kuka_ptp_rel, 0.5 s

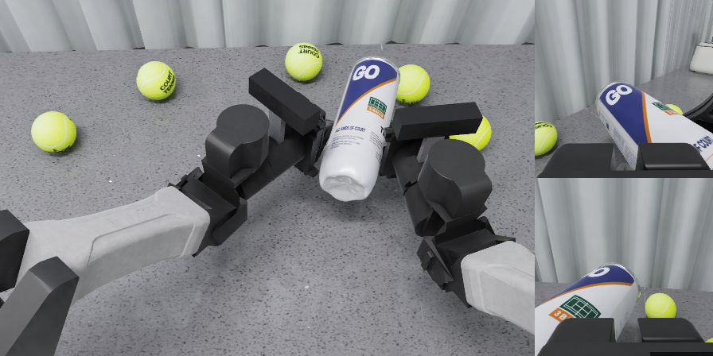R joints 20 91 45 42 14 0, 459 -176 101, 99 11 -6, 11 -99 1, 0. L joints -39 115 76 36 7 0, 454 -89 105, 69 -72 -5, -72 -70 1, 0. Camera 3 -2 653, 55 1 -83, 1 -100 0

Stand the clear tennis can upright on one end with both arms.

R: PTP_REL {A1 0.23, A2 -1.25, A3 1.09, A4 -5.01, A5 -0.28, A6 1.82}
L: PTP_REL {A1 0.26, A2 -0.96, A3 -0.02, A4 -3.53, A5 -1.18, A6 -0.78}
